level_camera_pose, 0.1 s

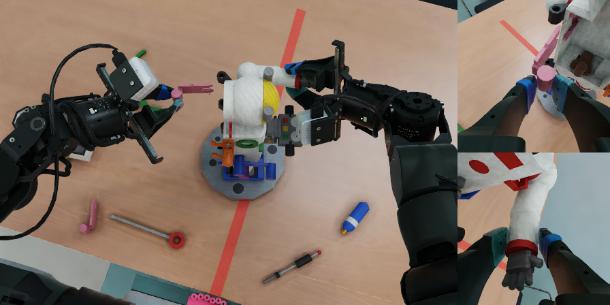R 97 680 343, -75 39 53, -11 -87 49, 26. L -82 672 304, 74 48 47, 53 1 -85, 13. Camera 912, 0 95 31, 100 0 0
R524670336425539553489413549026 L479668326574548547553501415013

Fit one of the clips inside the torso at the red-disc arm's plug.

R524670336425539553489413549000 L482669327576548543548501412000
